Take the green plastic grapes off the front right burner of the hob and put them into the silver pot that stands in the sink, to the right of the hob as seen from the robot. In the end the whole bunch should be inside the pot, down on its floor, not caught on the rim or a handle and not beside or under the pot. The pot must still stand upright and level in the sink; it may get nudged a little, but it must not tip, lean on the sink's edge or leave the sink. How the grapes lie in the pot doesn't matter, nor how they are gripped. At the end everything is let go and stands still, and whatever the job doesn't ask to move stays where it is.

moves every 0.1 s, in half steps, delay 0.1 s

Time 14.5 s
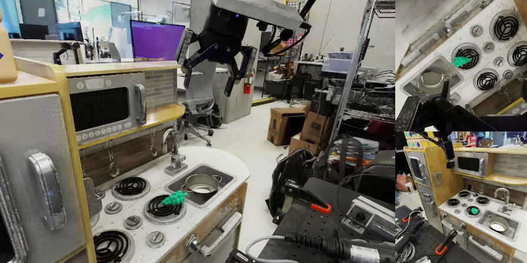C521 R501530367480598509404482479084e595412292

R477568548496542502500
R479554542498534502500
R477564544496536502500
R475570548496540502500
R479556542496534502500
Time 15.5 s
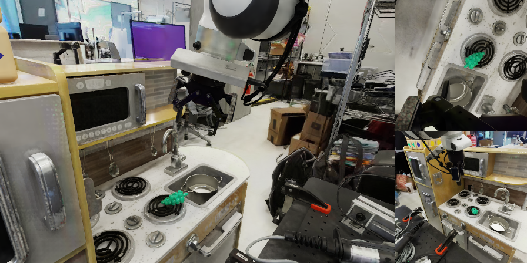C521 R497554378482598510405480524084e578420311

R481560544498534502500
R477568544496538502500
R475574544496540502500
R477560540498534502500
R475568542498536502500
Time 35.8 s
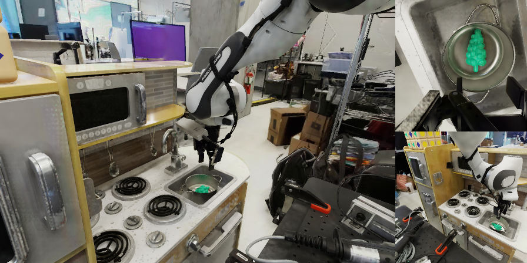C521 R510609435498600502442498581055e558474351

R508486482
R510486484
R510486484
R510486484
R510486484
R510486484
R508486484
R506488486
R504490490
R504496494
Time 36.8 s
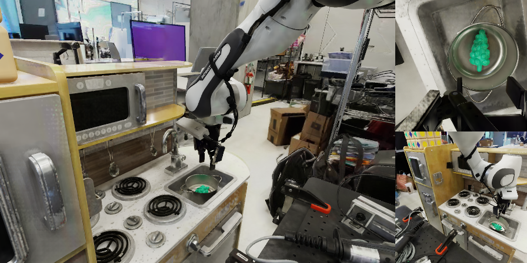C521 R510607434499600501440499580055e558472350

hold
R502504500
R500504502
R498504504
R498504504
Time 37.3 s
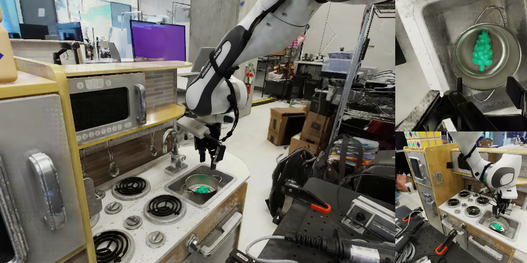C521 R511606433500600500440500580055e558471349

R498504504
R498504504
R498504504
R498504504
R498504504
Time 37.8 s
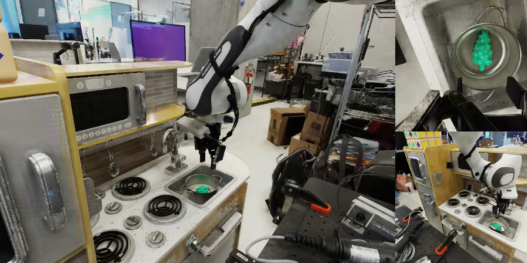C521 R511606433500600500440500580055e558471349

R498504504
R498504504
R498504504
R498504504
R498504504
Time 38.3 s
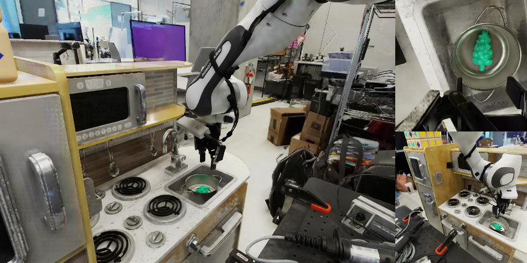C521 R511606433500600500440500580055e558471349

R498504504
R498504504
R498504504
done
